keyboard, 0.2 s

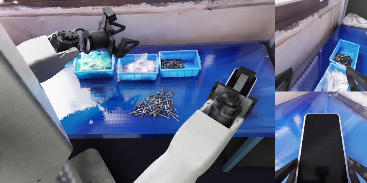R 283 638 408, 45 61 65, 82 1 -58, 80. L -51 548 598, 82 30 48, 50 0 -86, 89. Camera 704, -3 83 56, 100 4 0

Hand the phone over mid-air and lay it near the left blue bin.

R> a27 r34 s3 i9 q8 l6 x40 L> d3 r19 s21 i3 e9 l8
